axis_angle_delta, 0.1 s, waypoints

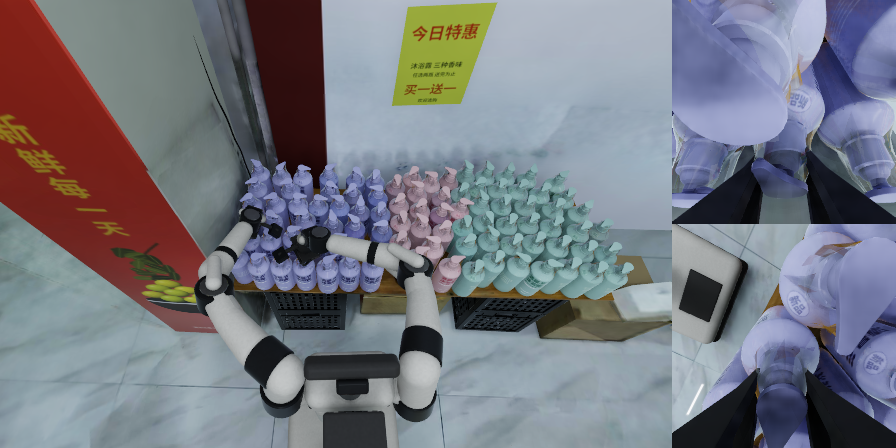R 432 136 192, -7 16 -98, 89 46 1, 33. L 538 340 199, 5 33 -94, -98 20 2, 30. Camera -126 30 1308, 53 -1 -85, -2 -100 0

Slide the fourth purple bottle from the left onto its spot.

right position: 0.1 0.1 0.0; rotation: -0.94 0.29 0.17 0.1; gripper: 2.2
left position: 0.2 0.5 0.0; rotation: 0.12 -0.77 0.63 0.8; gripper: 2.0
